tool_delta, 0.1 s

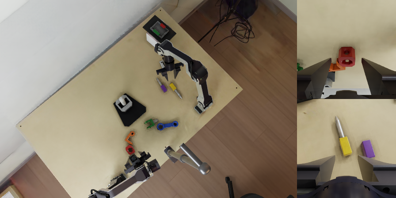R 141 1429 403, 16 83 -53, -94 -3 -33, 44. L -81 1443 -61, -29 86 42, -82 1 -58, 63. Camera 1495, 0 98 19, 100 0 0

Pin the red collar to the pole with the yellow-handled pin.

R504503511508498490499 L506501499498501500501
